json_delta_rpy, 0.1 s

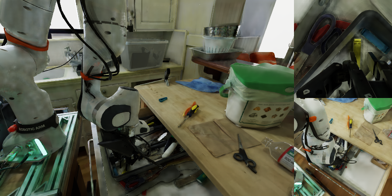R 300 -117 -159, -11 -12 -99, -77 64 0, 25. Camera 272 -544 379, 25 86 -45, 96 -27 2

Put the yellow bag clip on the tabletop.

{"arm": {"position": {"x": -0.2, "y": 0.0, "z": -0.4}, "grip": 0.28}}
